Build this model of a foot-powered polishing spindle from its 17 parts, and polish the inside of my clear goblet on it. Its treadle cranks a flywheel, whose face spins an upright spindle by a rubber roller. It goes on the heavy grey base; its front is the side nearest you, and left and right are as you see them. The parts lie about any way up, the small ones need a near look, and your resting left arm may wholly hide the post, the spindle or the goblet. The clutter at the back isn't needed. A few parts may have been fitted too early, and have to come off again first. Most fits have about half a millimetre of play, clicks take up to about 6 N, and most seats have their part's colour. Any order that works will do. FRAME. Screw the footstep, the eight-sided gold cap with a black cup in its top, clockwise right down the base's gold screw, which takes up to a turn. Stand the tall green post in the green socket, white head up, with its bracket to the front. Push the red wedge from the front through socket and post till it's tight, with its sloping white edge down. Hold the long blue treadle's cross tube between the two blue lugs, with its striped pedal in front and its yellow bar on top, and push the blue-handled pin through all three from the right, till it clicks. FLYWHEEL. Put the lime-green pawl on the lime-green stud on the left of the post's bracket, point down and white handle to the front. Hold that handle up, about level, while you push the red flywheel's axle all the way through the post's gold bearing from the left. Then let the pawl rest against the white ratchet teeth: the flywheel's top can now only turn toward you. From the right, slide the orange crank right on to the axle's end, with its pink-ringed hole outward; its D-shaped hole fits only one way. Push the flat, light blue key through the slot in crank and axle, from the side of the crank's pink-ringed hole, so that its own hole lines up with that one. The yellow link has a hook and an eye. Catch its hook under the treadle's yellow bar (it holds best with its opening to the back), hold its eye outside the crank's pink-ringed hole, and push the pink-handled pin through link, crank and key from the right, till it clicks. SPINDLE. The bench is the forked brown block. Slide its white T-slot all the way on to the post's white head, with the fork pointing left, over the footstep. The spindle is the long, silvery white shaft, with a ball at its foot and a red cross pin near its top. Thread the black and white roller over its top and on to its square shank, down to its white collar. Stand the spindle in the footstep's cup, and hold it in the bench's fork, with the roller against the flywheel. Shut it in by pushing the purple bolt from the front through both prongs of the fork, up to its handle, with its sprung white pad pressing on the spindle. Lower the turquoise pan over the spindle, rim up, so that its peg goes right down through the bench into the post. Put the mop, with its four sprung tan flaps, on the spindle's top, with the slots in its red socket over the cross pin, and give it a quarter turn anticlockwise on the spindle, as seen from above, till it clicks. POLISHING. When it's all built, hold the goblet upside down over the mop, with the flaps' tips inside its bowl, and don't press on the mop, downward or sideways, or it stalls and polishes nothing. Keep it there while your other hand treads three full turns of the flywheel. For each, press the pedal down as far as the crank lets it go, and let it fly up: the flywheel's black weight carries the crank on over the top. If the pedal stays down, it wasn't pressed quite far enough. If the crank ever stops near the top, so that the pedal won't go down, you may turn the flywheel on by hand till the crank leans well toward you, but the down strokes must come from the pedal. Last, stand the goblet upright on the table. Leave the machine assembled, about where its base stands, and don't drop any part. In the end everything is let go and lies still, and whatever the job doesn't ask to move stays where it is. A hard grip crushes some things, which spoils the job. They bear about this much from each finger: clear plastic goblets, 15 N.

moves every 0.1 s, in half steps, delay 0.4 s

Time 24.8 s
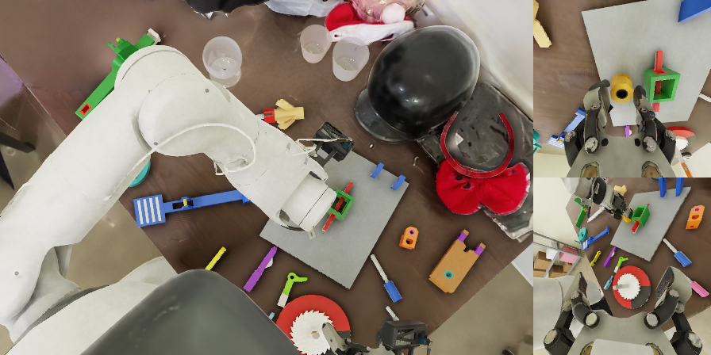C580 R536778241466549580585552504121e511754126 L521807301516597520576500435039e469680305

L502500499500570500500
L502500499500570500500
L502500499500568500500
L503500498500570500500
L503500498499570498500
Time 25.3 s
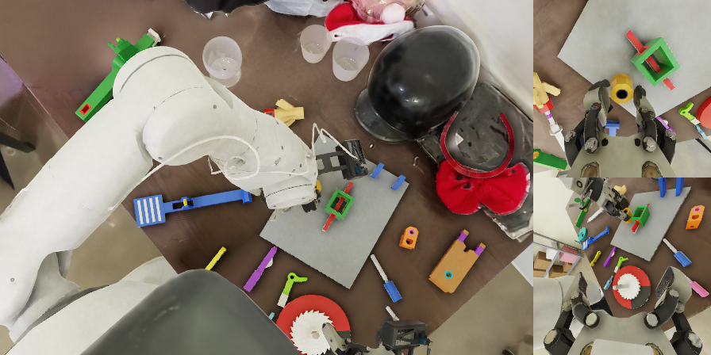C580 R536778241466549580585552504121e511754126 L521808301525597505521500402039e471675302

L502500496499568498500e503508501
L502500496500568500500e502512503
L502500496500568500500
L502500496499570498500
L502500496499570498500
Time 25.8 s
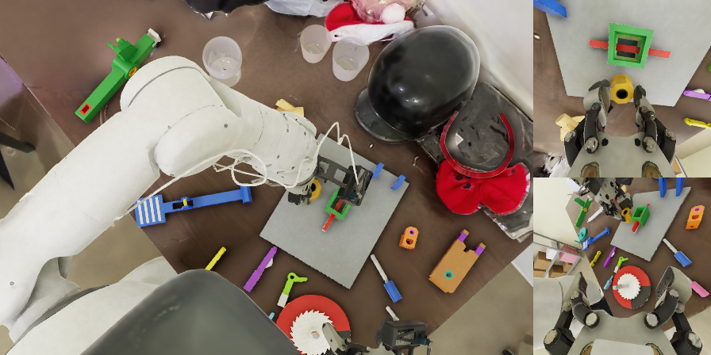C580 R536778241466549580585552504121e511754126 L521808300523597489456500410039e473674298

L502500496500568500500
L501500494500568500500
L501500494498540501500e499516506
L502502496498508501500e493508512
L501502494
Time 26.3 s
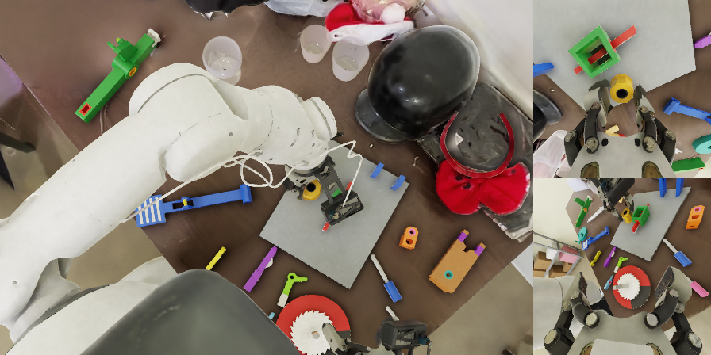C580 R536778241466549580585552504121e511754126 L521808299512597477410501455039e475678298

L501502494
L501502494
L501502494
L501502494
L501502494
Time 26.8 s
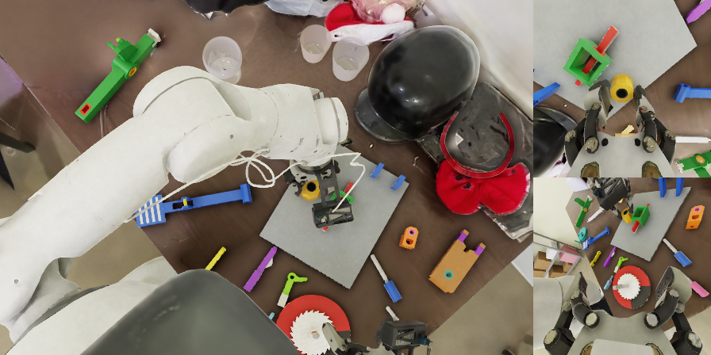C580 R536778241466549580585552504121e511754126 L521808299506597475403500477038e476680298

L501500494
L499500496
L501502494
L501502494
L499500496
L501502497
L500502500
L500502500499532498500
L500502500499564498500
L500502500500572500500
L500502500501574502500e513524487
L501502502503542501508e505516497
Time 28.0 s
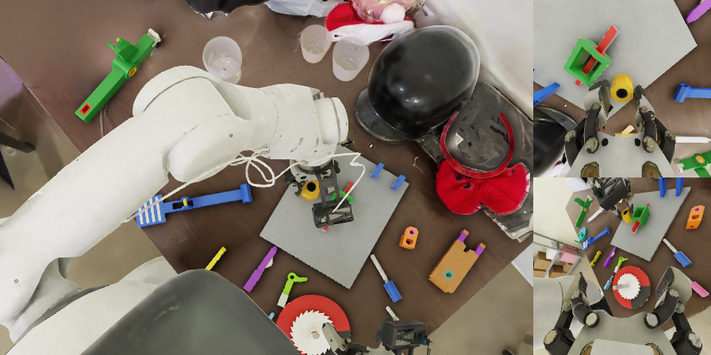C580 R536778241466549580585552504121e511754126 L521808299505596474402501482038e476681298

L501502497500508500500
L499502498
L501502497
L499502496
L498502497
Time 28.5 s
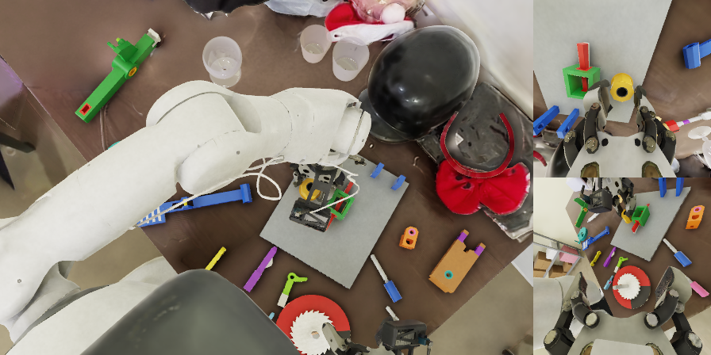C580 R536778241466549580585552504121e511754126 L520807300492597475405501532040e479685295

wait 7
L501502497500500500514
L501502497500500500510
L499502498500500500506
hold
hold
hold
hold
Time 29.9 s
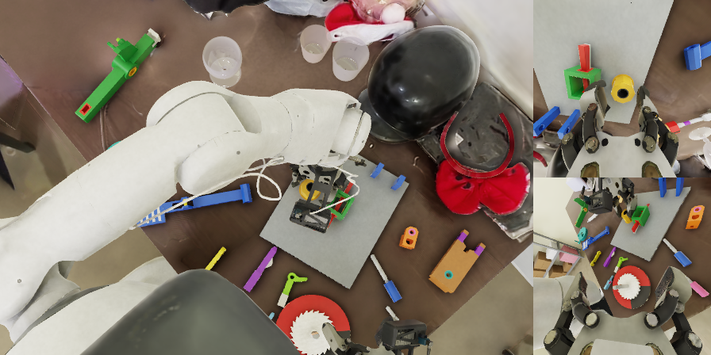C580 R536778241466549580585552504121e511754126 L520808299492597475405501532050e478686296

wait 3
Le483506525
Le466514547
L503500493e457524555
L504498495e454530554
Le448538556
L503496508
L503496512
L502496518
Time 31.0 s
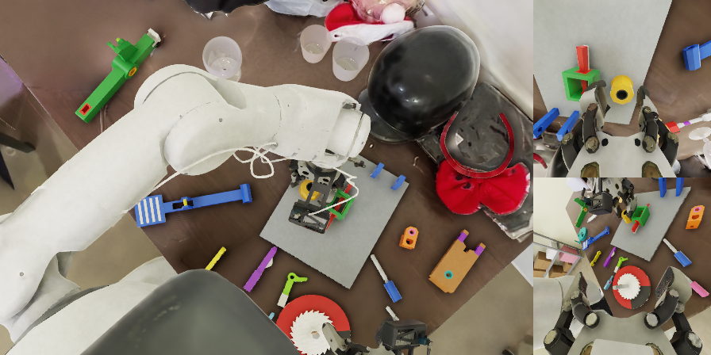C580 R536778241466549580585552504121e511754126 L520808299492596475406500533050e474688302

L500498514
L501498509
L502498506
hold
hold
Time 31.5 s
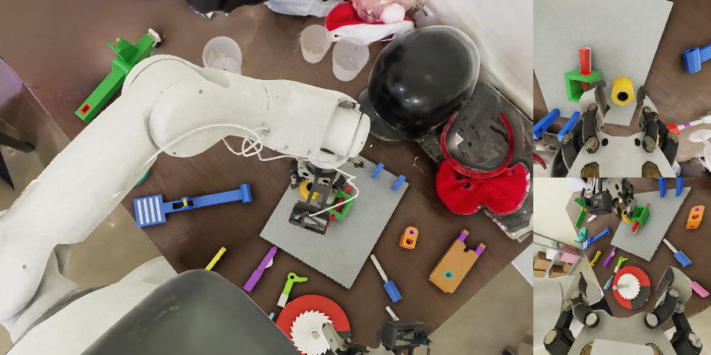C580 R536778241466549580585552504121e511754126 L520808298492596474405501532050e469692307

L503474508
L506448513502502499500
L514450493516506492500
L515468468529508486500
L508482447527512487495e512444478
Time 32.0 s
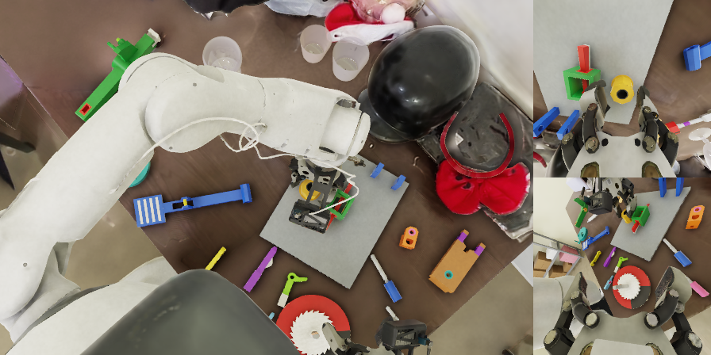C580 R536778241466549580585552504121e511754126 L520807299492596475405501532050e468691308

L506490451527514487495e524452467
L507498460534514487495
L506502455532512486495
L508502451527512487495
L507504460524510489495e531492460
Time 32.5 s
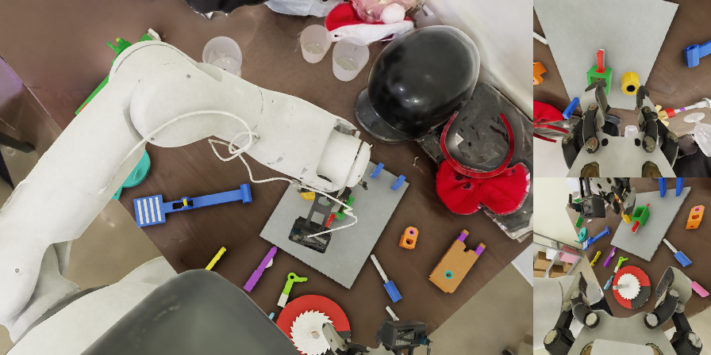C580 R536778241466549580585552504121e511754126 L523800294501600493407503537047e467681307

L505504468519510492495e527494465
L503504479516508494495
L505502482511504495495
L504504481508504494495
L504504481508506494495
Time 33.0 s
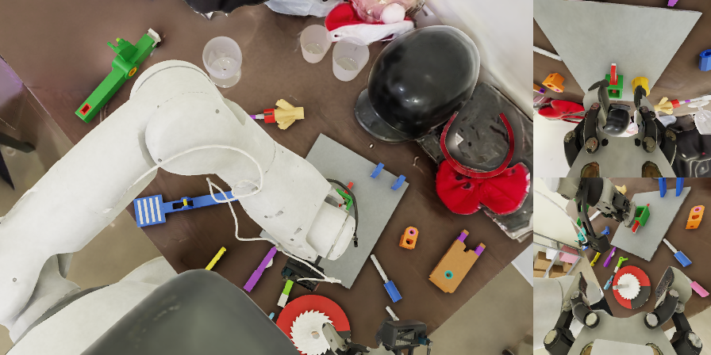C580 R536778241466549580585552504121e511754126 L526801285513597519411503545039e474677299

L501504480508504497495
L502504482508504497495e504522499
L504504485505504497495e500524507
L498504487
L499500496
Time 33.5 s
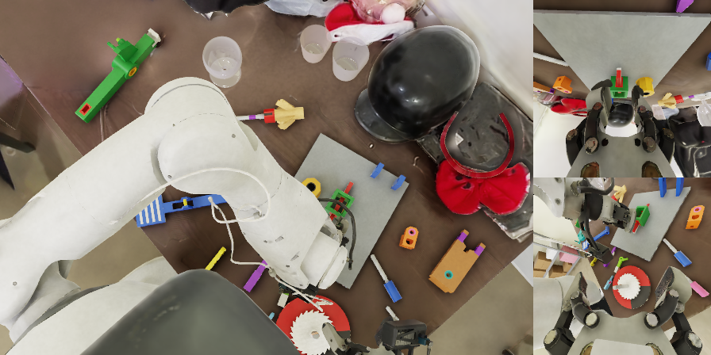C580 R536778241466549580585552504121e511754126 L527801282519594529413502549031e478678294

hold
hold
L502512503
L504522507501500502500
L503524508
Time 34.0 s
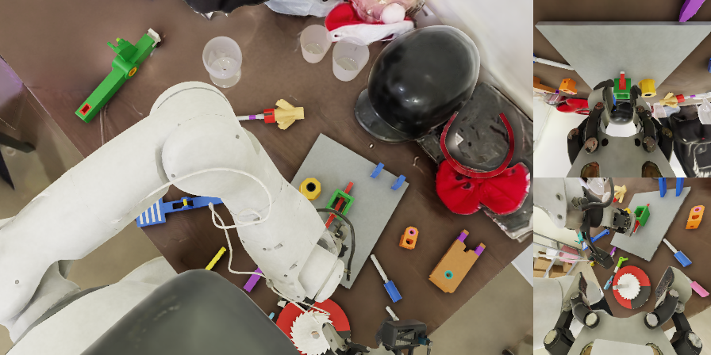C580 R536778241466549580585552504121e511754126 L527802280521593531414502550025e478681294

L503520505
L503516505501500502500e498524508
L502510503e497520509
L501510502
L503512505
L503514505
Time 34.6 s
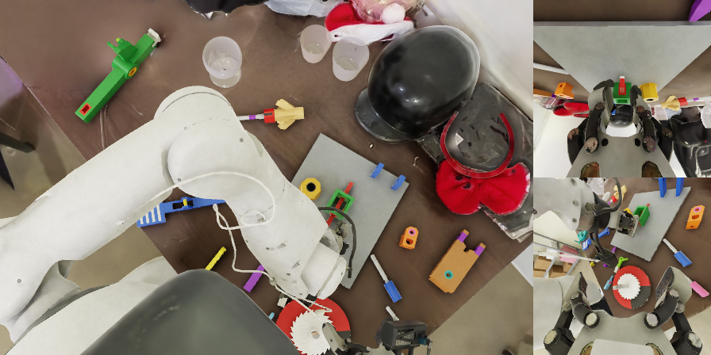C580 R536778241466549580585552504121e511754126 L528806281520593532414501550025e479684294

L502510503
L502506499500502500475
L500502500500502500475
L500502500500500500487
L500502500500500500493
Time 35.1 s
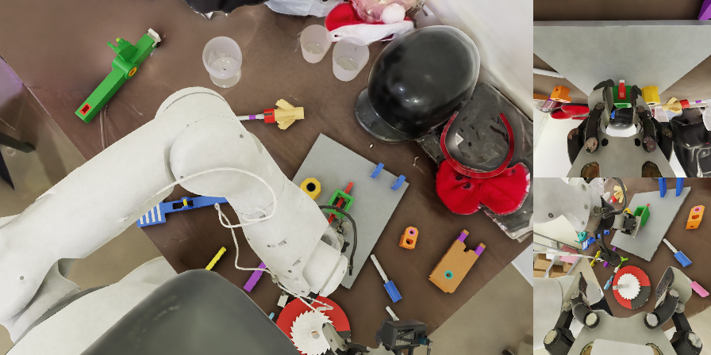C580 R536778241466549580585552504121e511754126 L528809282519593532414501550025e479688295

L500502500500500500493
L500500500500500500493
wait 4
L493500486
L485500474
L480500466
L481498464
L480498463
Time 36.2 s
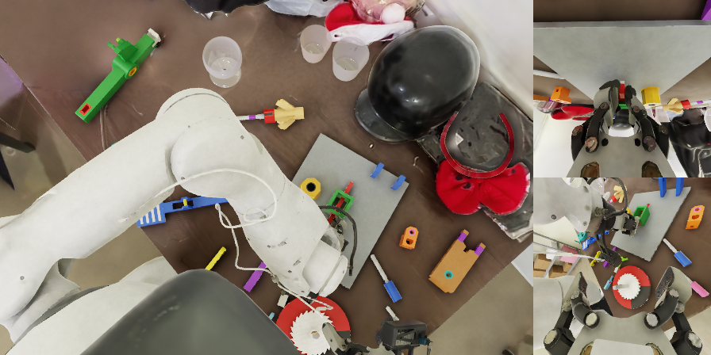C580 R536778241466549580585552504121e511754126 L529809282520593532414501551007e479688295

L480498463e499518506
L481500464e496522508
L482500466
L486498471
L493498483
